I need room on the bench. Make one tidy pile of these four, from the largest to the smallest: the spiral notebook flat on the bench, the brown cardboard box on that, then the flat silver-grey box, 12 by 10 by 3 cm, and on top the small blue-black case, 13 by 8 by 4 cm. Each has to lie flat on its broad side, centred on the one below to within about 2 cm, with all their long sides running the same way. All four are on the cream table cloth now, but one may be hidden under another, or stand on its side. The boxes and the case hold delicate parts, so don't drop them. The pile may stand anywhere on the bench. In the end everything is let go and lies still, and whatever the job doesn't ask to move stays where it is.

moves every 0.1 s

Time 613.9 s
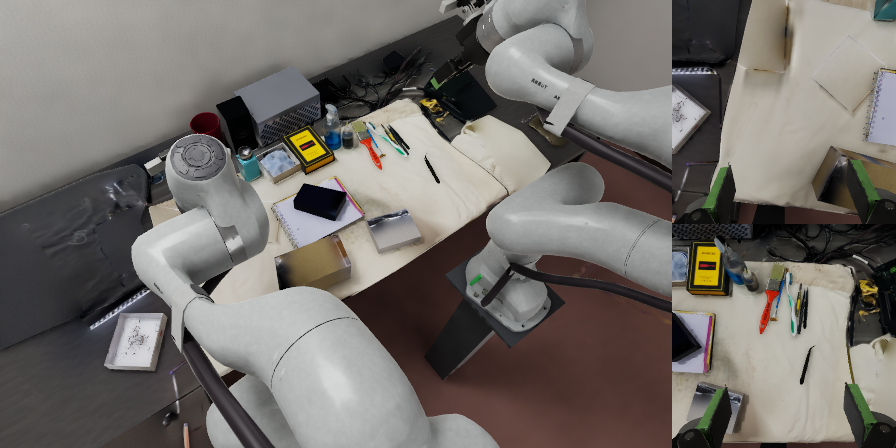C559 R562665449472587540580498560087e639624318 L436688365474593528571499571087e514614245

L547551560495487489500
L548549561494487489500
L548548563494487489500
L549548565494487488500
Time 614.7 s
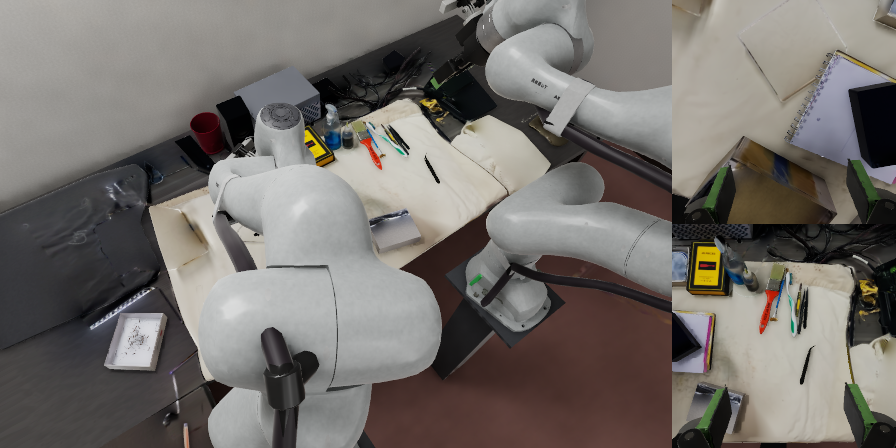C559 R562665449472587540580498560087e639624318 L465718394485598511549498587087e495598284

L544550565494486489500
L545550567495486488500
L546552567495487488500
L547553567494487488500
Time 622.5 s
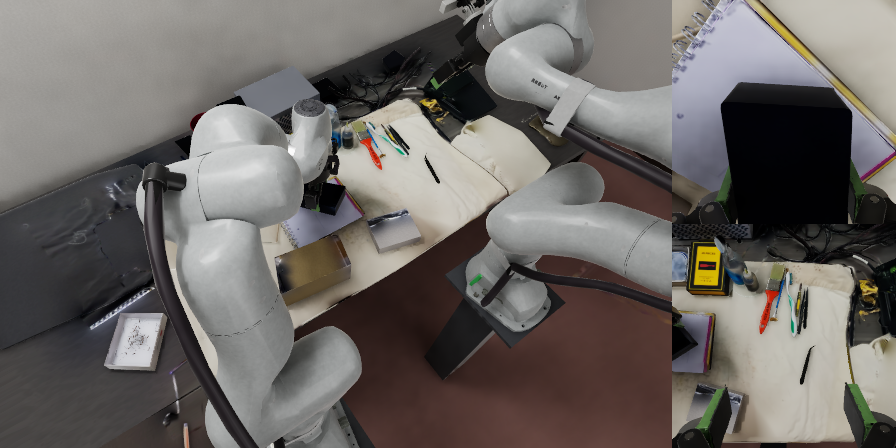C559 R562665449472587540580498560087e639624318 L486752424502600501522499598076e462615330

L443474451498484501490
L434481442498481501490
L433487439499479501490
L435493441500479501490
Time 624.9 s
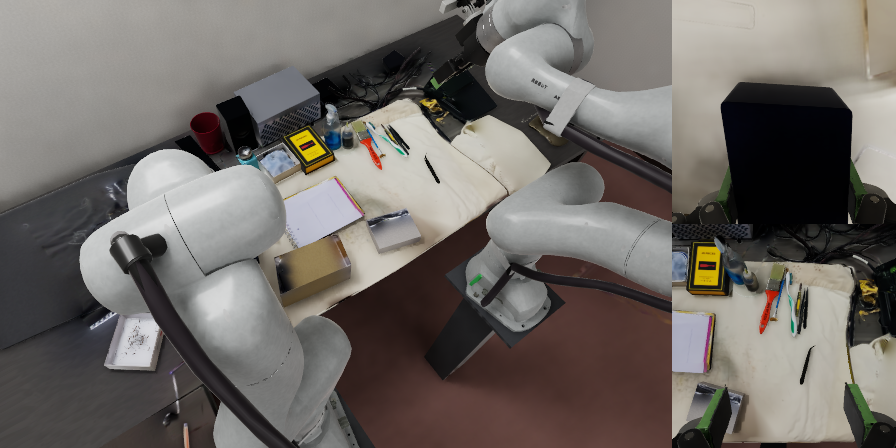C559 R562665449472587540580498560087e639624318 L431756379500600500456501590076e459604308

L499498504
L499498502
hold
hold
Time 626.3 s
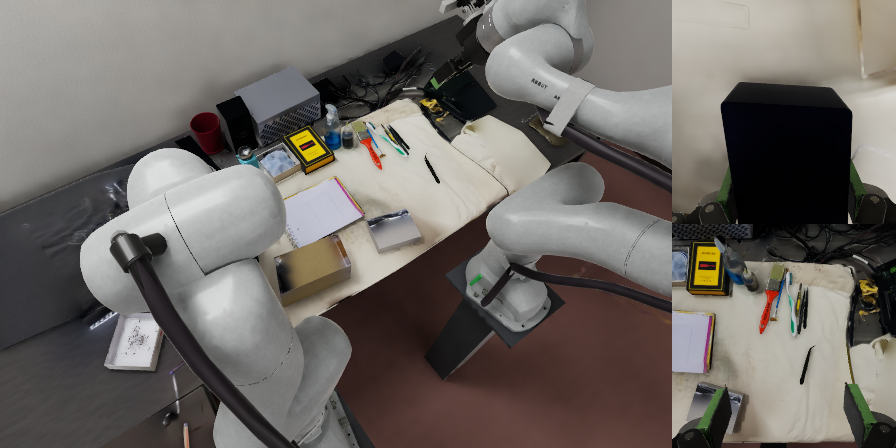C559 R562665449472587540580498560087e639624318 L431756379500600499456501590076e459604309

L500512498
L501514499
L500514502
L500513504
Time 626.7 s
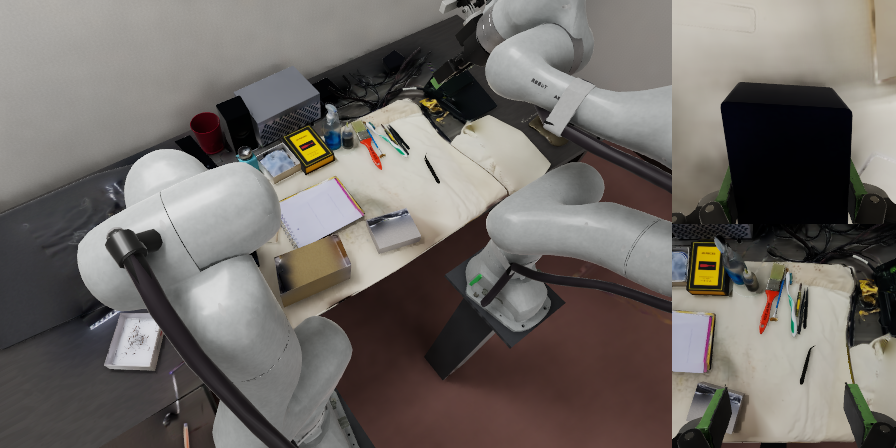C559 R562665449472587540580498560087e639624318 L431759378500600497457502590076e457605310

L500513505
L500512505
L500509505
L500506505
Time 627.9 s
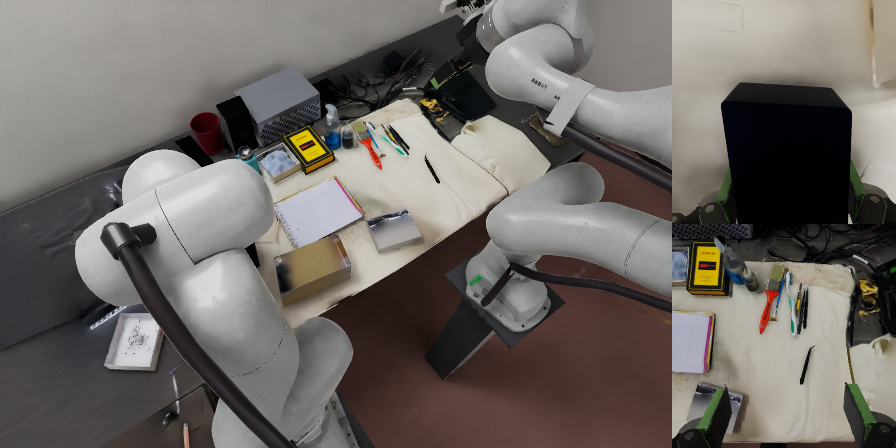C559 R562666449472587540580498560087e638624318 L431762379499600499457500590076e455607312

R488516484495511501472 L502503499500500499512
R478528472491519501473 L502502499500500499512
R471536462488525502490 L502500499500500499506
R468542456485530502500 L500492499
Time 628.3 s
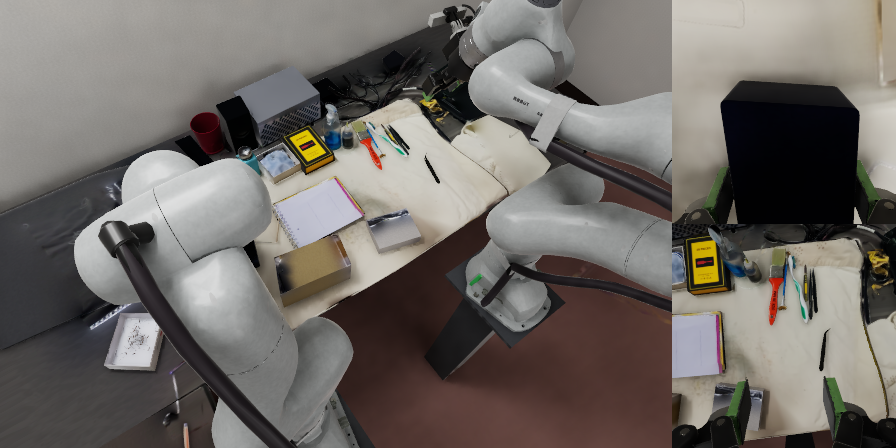C559 R556673441478590537590504544060e636624317 L431763379500600499457501590087e455607313

R468544454484533502500 L499484500
R469544455483535502500 L498473500
R469544457482536503500 L499462499
R469544459481536503500 L499452495
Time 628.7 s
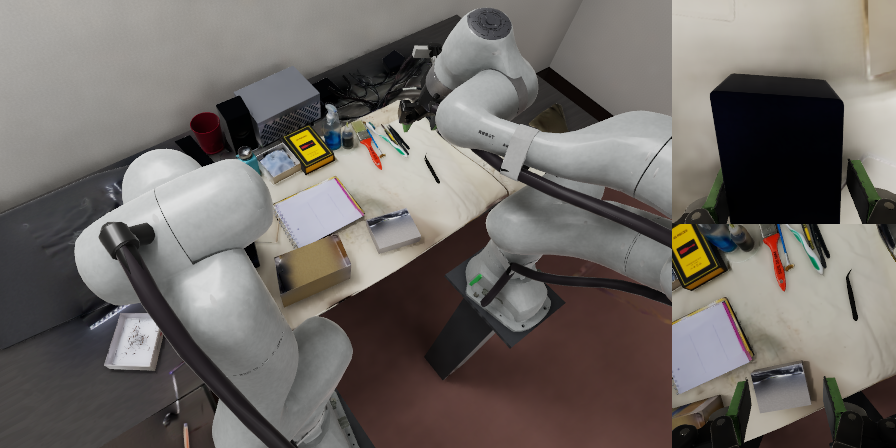C559 R546686427487595528599511510060e631622315 L431761381501600501456500590087e456606312

R468543460481536503500 L498445492
R468543460480536502500 L504450485499503499500
R467542460480537502500 L511458480498504498500
R466541459480537502500 L521466471498505495500
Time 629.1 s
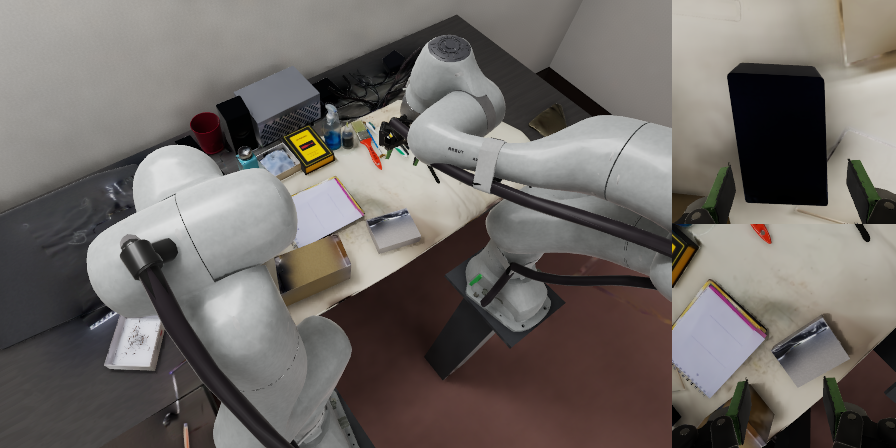C559 R538700414492599515595512472060e624617318 L432750381503600500457501590087e464602306

R464539458480536503500 L529471464498506493500
R462539458480536503500 L534470459498507491500
R460539458480536503500 L537468456498508491500
R459541458481536503500 L539465455498509491500
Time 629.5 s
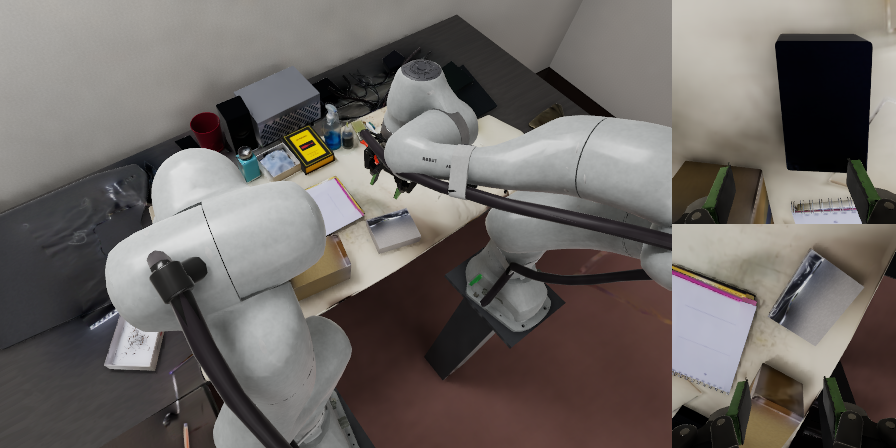C559 R528712401492600500578506438060e617612323 L440745374513599497463508593087e472599300

R457543457481536503500 L542465456499509491500
R459542459482534503500 L541466459500509491472
R460540460482532502500e463479533 L538468461501508492472
R465534465484527502500e466482532 L533472466501506493474
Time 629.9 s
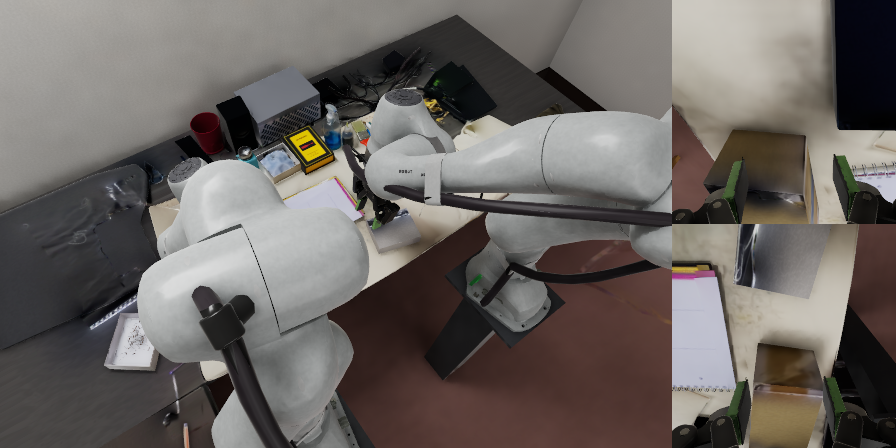C559 R518725388487598487553496416060e610606330 L450739365521597493471514595064e482597292

R468529470486523502500 L529476470502505493491
R474521479490518502500 L524480476502504494500
R479515484492514502500 L519484481503504495500
R485509490494509502500 L515487486503503497500
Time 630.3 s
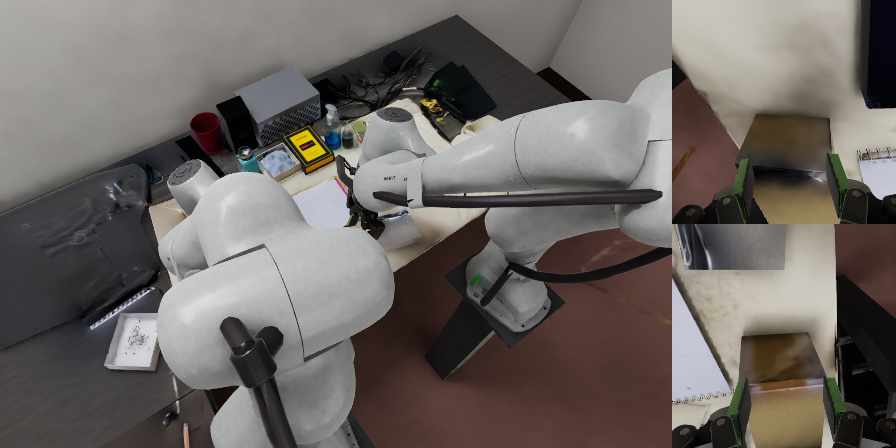C559 R513732381484597481539489409060e603603336 L455735360525596491475516595060e488597286

R489504495496506502500 L513489490503502497500
R491501498497504501500 L511490491503501497500
R492499499498503501500 L511490492503501497500
R493499499499503501500 L510490492504501498500
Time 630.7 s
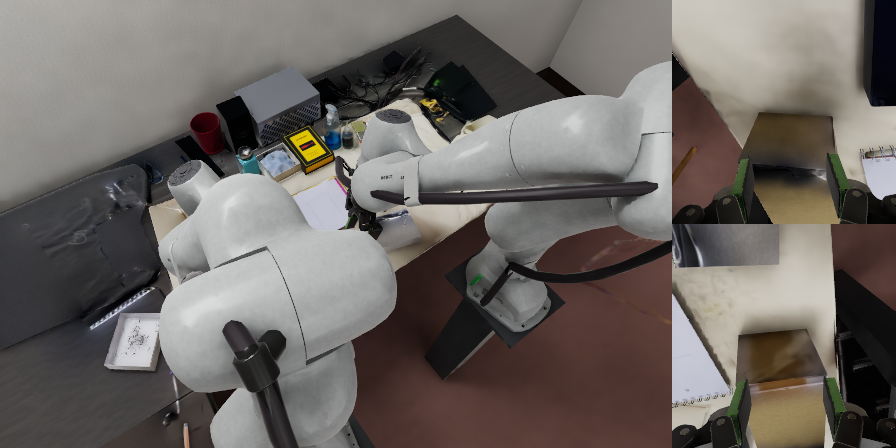C559 R512732381483596480537488408060e602602338 L455735359525596490475516596060e489597285

R494499498 L510490492504501498500
R495500498 L508490493504501499500
R496500499 L504490496503501500500
R498501500 L500491500
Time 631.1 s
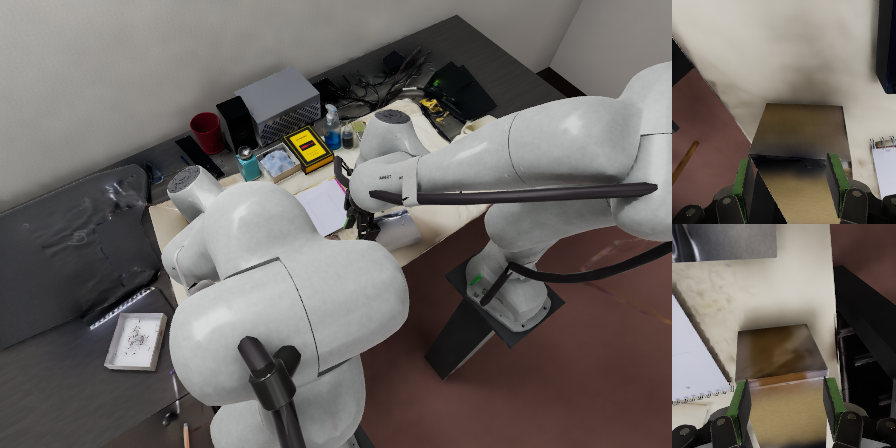C559 R510732380482596480535487407060e602602338 L458734357528596492477515596060e491597283

L498493502
L498497503
L499500502
L499502502
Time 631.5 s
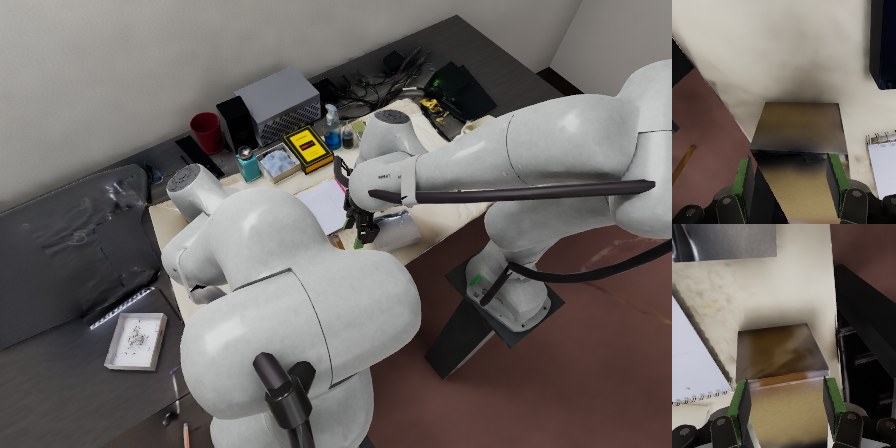C559 R510732380482596480535487407060e601602339 L458732357526596493477513596060e494598281

L500502502
L500502502
L500502502
L500502502
L500502502
L500502502
L500502502
L500502502
L500502502
L499502502
L499501503
L498500503
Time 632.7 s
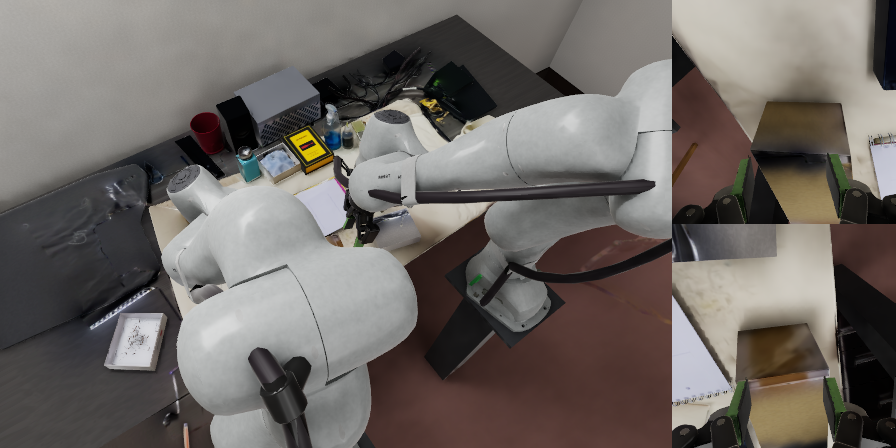C559 R510732380482596480535487407060e601602339 L458733357527596493477514596060e493597281

L498499503
L498499502
hold
hold
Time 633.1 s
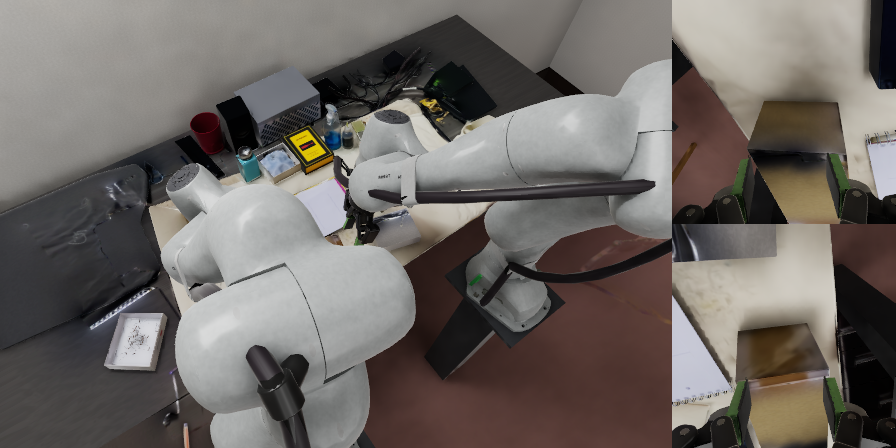C559 R510732380482596480535487407060e601602339 L458733358527596493477514596060e492597282

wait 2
R501504501 L500505499
R501509501 L500510499
R502519501 L502520499
R503528500 L503528498
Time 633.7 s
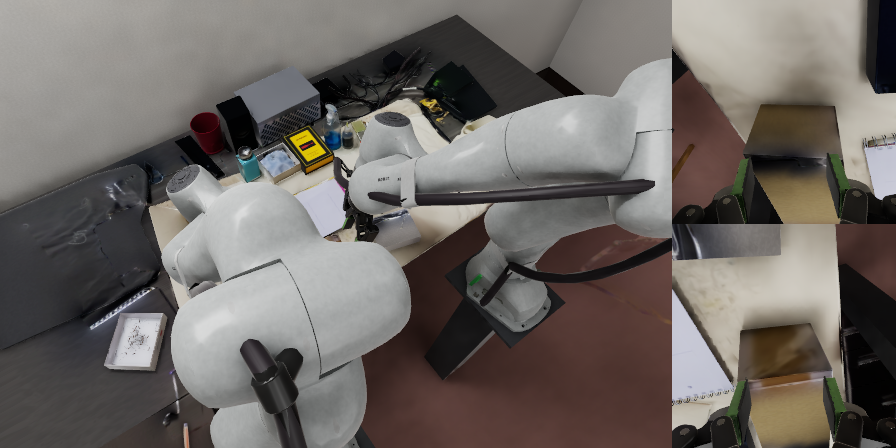C559 R510734381481596481535489407060e600602340 L457735358527596494476513596060e491597284

R503538501 L504537498
R501543501497499499500 L506542499
R499544500496499499500 L507542500
R497542498495500500500 L507540500
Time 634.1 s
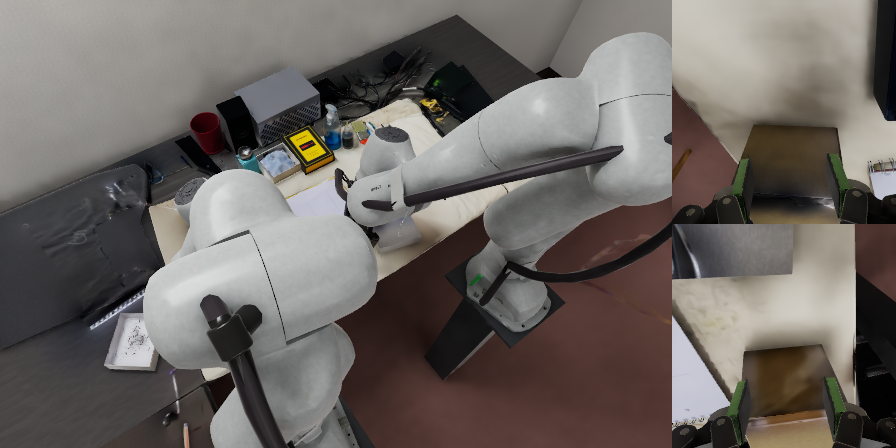C559 R511744382481597484535491407060e592599351 L457746359526596493476513596060e483597291

R494534495495500500500 L509531501
R491526493495500500500 L511523501
R489515493496499500500 L511512502
R489507494497498500500 L511503503
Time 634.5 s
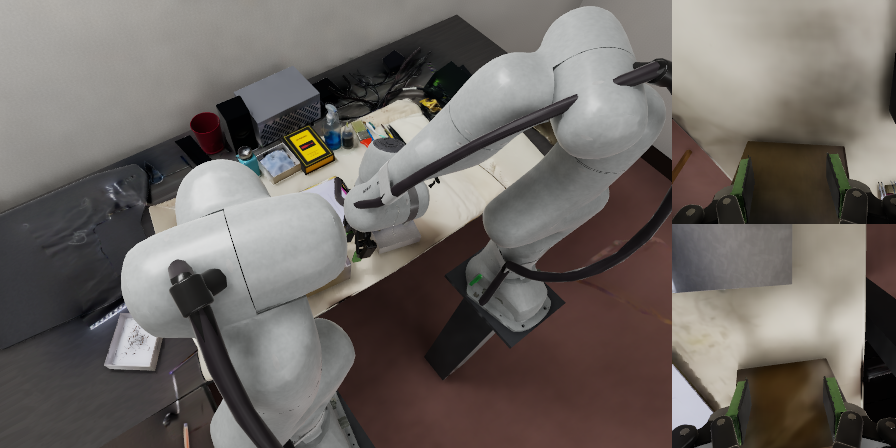C559 R510751381481596481534489407060e585599366 L458753358527596492476514596060e476598298

R487501494 L513498505
R486498493499498500500 L516497507
R486497492499499500500 L517497507
R487497492 L517497506500500500500
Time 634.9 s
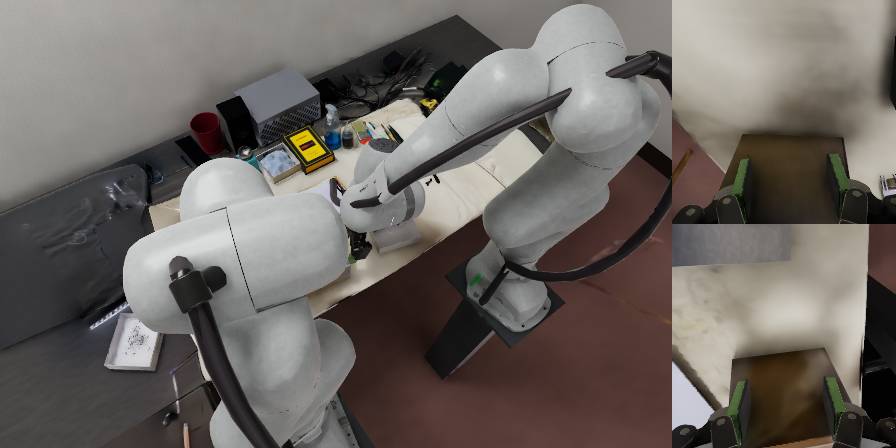C559 R507751379480596480535488407060e584599368 L461753360528596493478514597060e476598298

R484497490498499501500 L520497506
R479495487 L525497508
R475493485498499502500 L527497509499499499500
R472492483497499503500 L530497509
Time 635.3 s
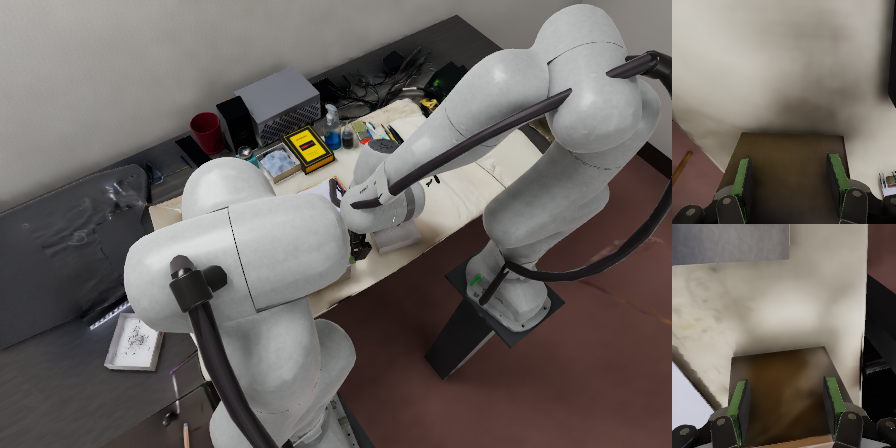C559 R506751379480596480535488407060e584599368 L462753360527596493478513597060e477598298

R472492483497499503500 L529497508
R472492483497499503500 L529497508
R473492483497499503500 L529497508
R473492483497499503500 L529497508
R473492483497499503500 L529497508
R473492482497499503500 L529497508
R473492482497499503500 L529497508
R473492482497499503500 L529497508
R472484482497499503500 L529489508
R472477483497499503500 L528480509
R472466490497498503500 L530469516
R472455497497498502500 L530458522
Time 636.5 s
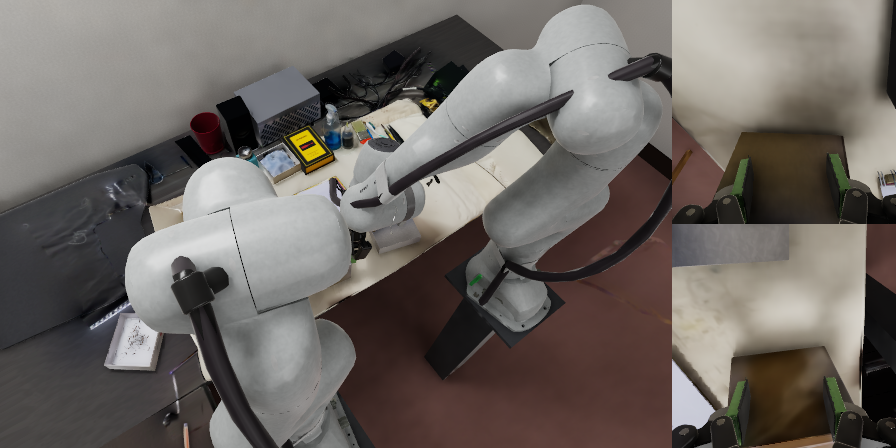C559 R507750380480596479534487407060e585599366 L462752361527596493478514597060e477598298

R472452511498497503500 L531455536499498498500
R472453522499495503500 L532456545
R474461518500495503500 L533466540499498499500
R475467521499494502500 L535472543498498499500
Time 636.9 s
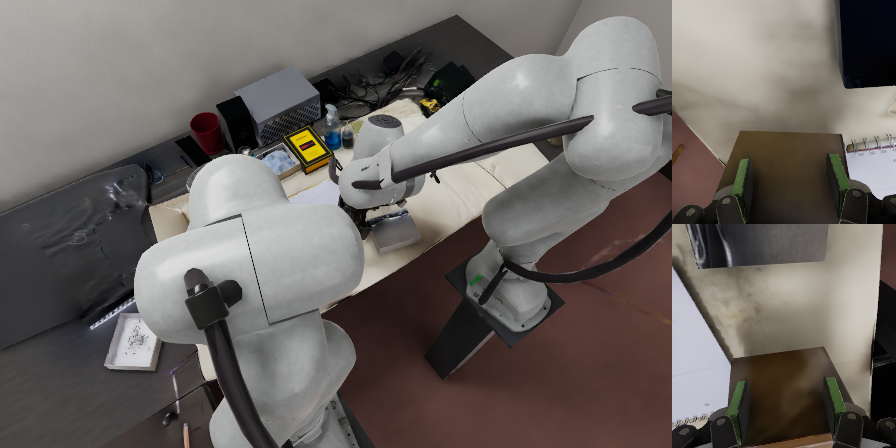C559 R507742389480596480535488407060e589598357 L462743370527596495476511596060e480598295

R475472523498494502500 L536476545497497499500
R475475517497494502500 L535480539497498499500
R475477522496494502500 L535484545497498498500
R475480526496495502500 L536488549497498497500
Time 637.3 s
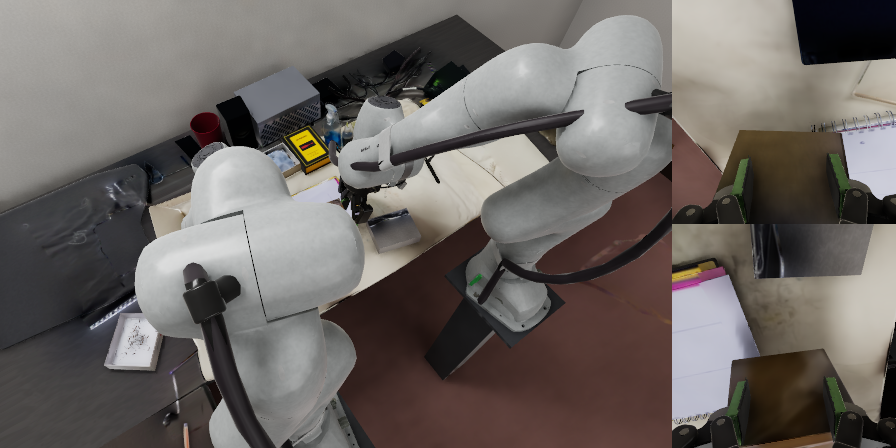C559 R507738400481596481538489408060e589598359 L463738380526597497474510596060e480598297

R474483519496495502500 L535491544496498497500
R473488523495495502500 L536494547496498496500
R472492525494495502500 L537497550496497496500
R471494519494495502500 L536497545497498497500
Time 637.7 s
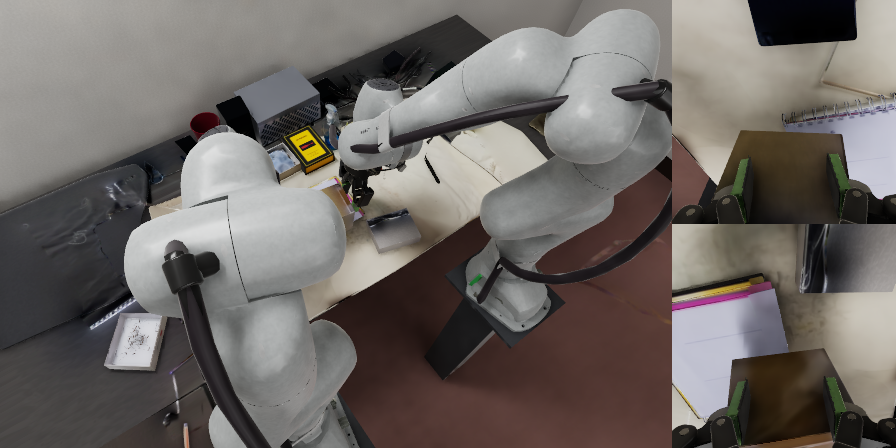C559 R508736411482597482539491409060e588598364 L464737390526597497472511595060e475599302

R470497520493495502500 L536498548497498497500
R469499519493495502500 L536499547498498497500
R469500518494495502500 L536498547498498497500
R468499508494496503500 L536497539498498497500
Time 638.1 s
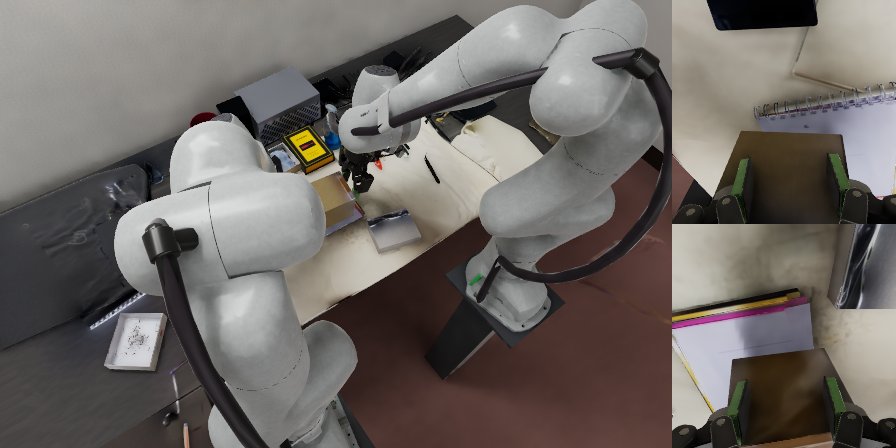C559 R508737421483597481542490410060e587598374 L465739399527596497469512594060e469602309

R468499504494497503500 L536497536499499497500
R468499501495497502500 L535496533
R468499500495497502500 L536495532
R469499499495497502500 L536494531
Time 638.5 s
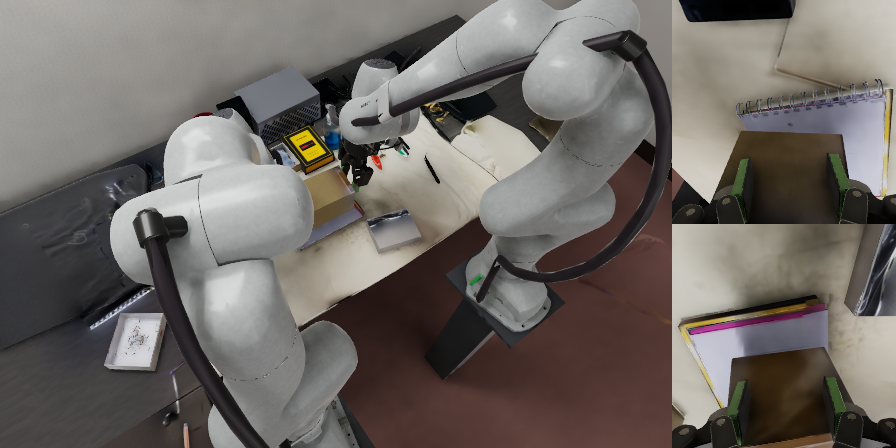C559 R508738426483596480543489410060e587599381 L465740404528596497469512594060e466604313

R469499496495497502500 L536494529499499499500
R469500495495498502500 L536494528
R470499494496498502500 L536493527
R470499494496498501500 L536493528
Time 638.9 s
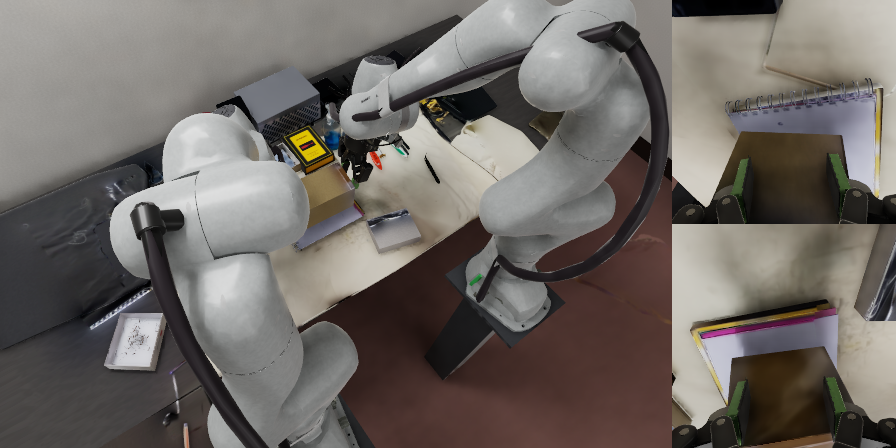C559 R508739430483596479543489411060e587600384 L465741407527596496468512594060e465605315

R470499493496498501500 L536493527
R469499490496498501500 L536492524
R469499487495498501500 L535492521
R470499485496498501500 L535491519
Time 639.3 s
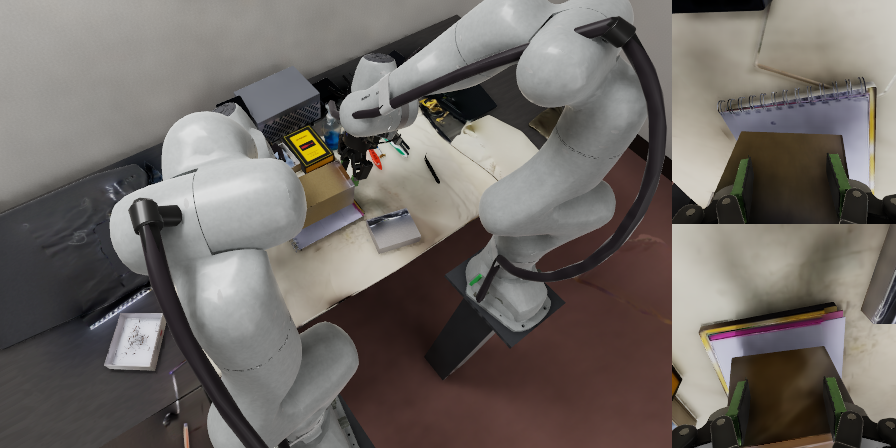C559 R508739431483596479544489411060e587600386 L465742408527596497468513594060e464606317

R470498484496498501500 L535490518
R470498484496498501500 L536490518
R471498484496498501500 L536490518
R471498483496498501500 L536490518
R471498483496498501500 L536490518
R471498483496498501500 L536490518
R471498483496498501500 L536490518
R471498483496498501500 L536490518
R471498483496498501500 L536490518
R471504484496498501500 L536495519
R471509486496499501500 L536501520
R471515487496499501500 L536506522
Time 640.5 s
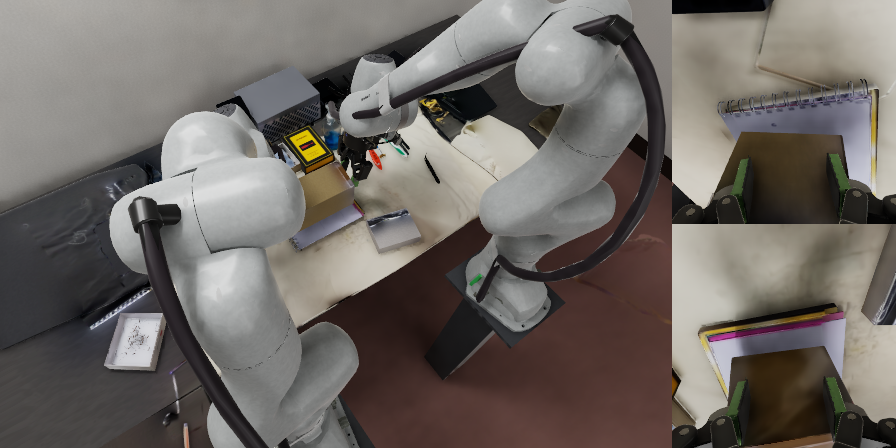C559 R508740431483596479544488411060e587601388 L465743408527596496468513594060e463607317

R470518488496499502500 L535508523
R470518488496499502500 L534508524
R469516488496499502500 L534506523
R469511487497499502500 L534501522
